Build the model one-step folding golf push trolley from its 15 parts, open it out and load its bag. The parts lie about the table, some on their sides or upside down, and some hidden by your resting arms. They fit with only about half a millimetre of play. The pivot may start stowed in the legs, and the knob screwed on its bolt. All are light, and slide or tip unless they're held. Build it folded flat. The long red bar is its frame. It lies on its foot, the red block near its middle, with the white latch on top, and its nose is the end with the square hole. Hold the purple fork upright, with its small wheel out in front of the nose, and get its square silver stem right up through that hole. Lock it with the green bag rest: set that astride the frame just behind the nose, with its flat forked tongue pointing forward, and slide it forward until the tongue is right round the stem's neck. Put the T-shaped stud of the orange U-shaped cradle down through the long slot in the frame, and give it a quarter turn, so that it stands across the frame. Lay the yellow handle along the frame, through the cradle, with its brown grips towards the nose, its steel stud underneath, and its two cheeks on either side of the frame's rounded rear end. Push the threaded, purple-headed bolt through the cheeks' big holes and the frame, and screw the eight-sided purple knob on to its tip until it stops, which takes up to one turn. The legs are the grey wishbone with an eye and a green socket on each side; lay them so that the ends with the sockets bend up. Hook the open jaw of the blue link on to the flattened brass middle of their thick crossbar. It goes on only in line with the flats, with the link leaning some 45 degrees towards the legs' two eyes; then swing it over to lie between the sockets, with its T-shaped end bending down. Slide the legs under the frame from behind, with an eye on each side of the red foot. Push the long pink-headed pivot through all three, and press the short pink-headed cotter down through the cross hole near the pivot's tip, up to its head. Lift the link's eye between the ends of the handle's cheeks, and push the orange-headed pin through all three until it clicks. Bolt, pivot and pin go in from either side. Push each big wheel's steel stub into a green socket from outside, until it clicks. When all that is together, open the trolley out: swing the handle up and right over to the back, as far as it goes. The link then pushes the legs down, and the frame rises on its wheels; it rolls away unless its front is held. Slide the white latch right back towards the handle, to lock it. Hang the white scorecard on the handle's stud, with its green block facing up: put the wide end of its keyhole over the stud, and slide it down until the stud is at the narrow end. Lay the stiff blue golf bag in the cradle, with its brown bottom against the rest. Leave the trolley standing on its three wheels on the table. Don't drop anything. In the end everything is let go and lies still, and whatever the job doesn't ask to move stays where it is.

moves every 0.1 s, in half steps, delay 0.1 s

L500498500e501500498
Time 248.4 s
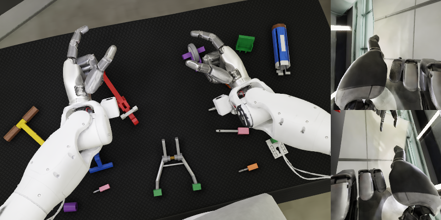C575 R519688339402489519487460409094e617657263 L465673339564479574435537566095e423653220

L499494497503502499500e499504496
L498488493504504499500e498508489
L498482489508506501500e495510484
L494476485511508499500e495512479
L491470482511510499500e494516475
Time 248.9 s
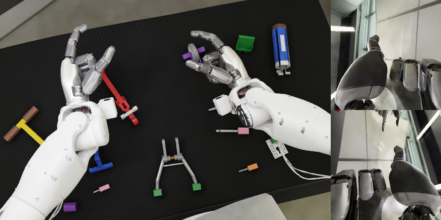C575 R519688339402489519487460409094e617657263 L465668337567475570438532571095e422655217

L486470478511512504500e492516468
L481468475513512506500e491516465
L477468469513510511500e492516461
L474470464514510515500e492516457
L469474460512512519500e490514454
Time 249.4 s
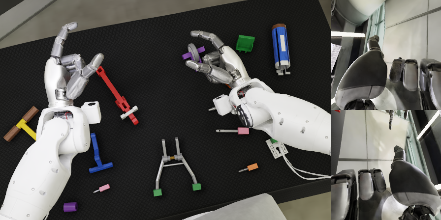C575 R519688339402489519487460409094e617657263 L460658330576472558444518581095e420659207

L464478458509510524500e490510450
L459484454507508530500e490508448
L457494451505508535500e491504446
L454502450499506540500e491500446
L447510450495504545500e489496445
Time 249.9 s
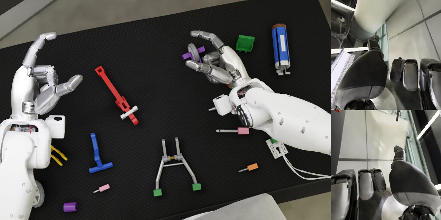C575 R519688339402489519487460409094e617657263 L449654317586495550450497586095e418661194

L441518450492502548500e490492448
L435524450489498551500e490488448
L428528450484496554500e490484450
L422528450479494554500e490480454
L414528449477490555500e492478457
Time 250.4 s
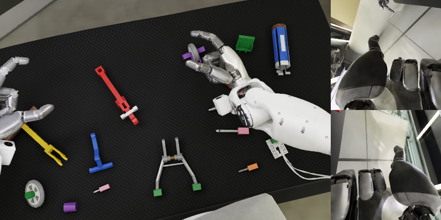C575 R519688339402489519487460409094e617657263 L430660303576543549453483587095e415658180

L409524450475488555500e493478459
L406518448475486553500e493476464
L404510448474484550500e494474468
L404504448475482548500e495474473
L408494449478482545500e494474475
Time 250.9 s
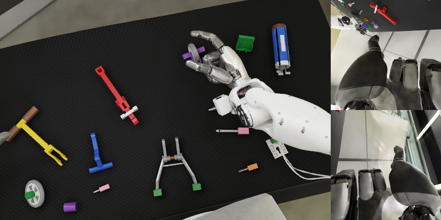C575 R519688339402489519487460409094e617657263 L404664289537583542451479584095e413651171

L415488452477482541500e495476479
L425482455481482538500e495478484
L433478460484484533500e496480486
L444480466487486525500e497484490
L457480472489488519500e498488493
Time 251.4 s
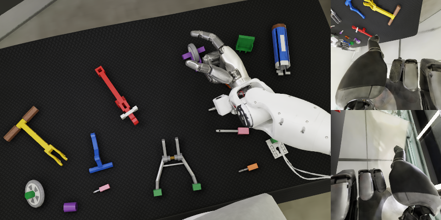C575 R519688339402489519487460409094e617657263 L384659278501595530445475580095e412646167

L469486481493490514500e498490495
L482492490495494509500e499494497
L495498496e500498500
hold
hold
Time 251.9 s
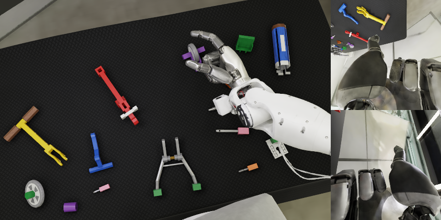C575 R519688339402489519487460409094e618657263 L380657275493596526443475578095e412644166

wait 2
R500498500e501500498
R503490499504498501500e504502495
R504478495508494503500e510504491
R508468494509490503500e513506486
R513462494512490502500e517508482
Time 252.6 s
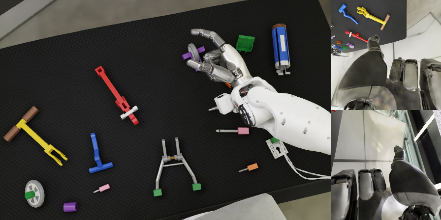C575 R520683339402487514492464407094e619658261 L380657275493596526443475578095e412644166

R520458492515488501500e520508477
R527454490518486498500e524508474
R533454490522486493500e527508471
R542458489524486487500e528506469
R551464488525488481500e531504466
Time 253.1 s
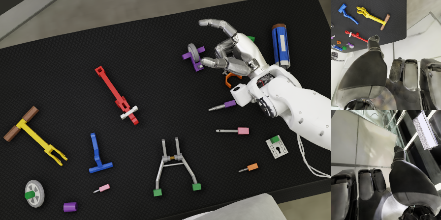C575 R527671336400490499503483402094e626660254 L380657275493596526443475578095e412644166

R559472489526490475500e533500465
R565482491526490469500e533498465
R574490494526492460500e532494462
R584498497525498453500e535490461
R594506503522502448500e534486463
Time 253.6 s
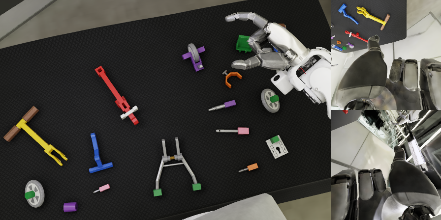C575 R546666334404525492509506401094e634659245 L380657275493596526443475578095e412644166

R604512506517504445500e531484464
R612512511516508442500e529482466
R620510514515512439500e528478469
R628504515511516438500e527476471
R632494516510520440500e524476474
